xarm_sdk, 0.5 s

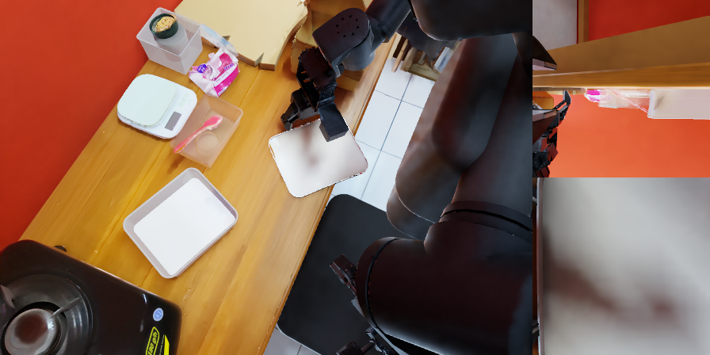R 270 -184 -6, 3 -2 -100, 65 76 1, 95. L 48 117 4, 91 -42 0, 0 0 100, 39. Camera 128 318 856, 17 -34 -93, -89 -46 0
right.set_servo_cartesian([270.1, -183.7, -5.7, 179.5, 2.0, 139.6])
right.set_gripper_position(755)
left.set_servo_cartesian([48.2, 116.8, 3.9, 89.8, -0.1, 65.3])
left.set_gripper_position(307)

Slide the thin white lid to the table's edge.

right.set_servo_cartesian([258.8, -181.8, -5.8, 179.9, 1.6, 137.0])
right.set_gripper_position(749)
left.set_servo_cartesian([48.4, 116.8, 3.9, 89.8, -0.1, 65.4])
left.set_gripper_position(317)
